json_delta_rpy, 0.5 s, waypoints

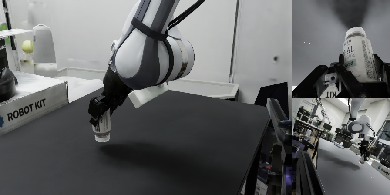R 627 -99 89, 47 -7 -88, 16 99 1, 49. Camera 226 554 435, 36 -86 -35, -92 -38 0

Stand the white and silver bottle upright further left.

{"arm": {"position": {"x": -6.8, "y": 69.2, "z": -14.0}, "rotation": {"roll": -0.6, "pitch": -1.6, "yaw": 6.4}, "grip": 0.10}}
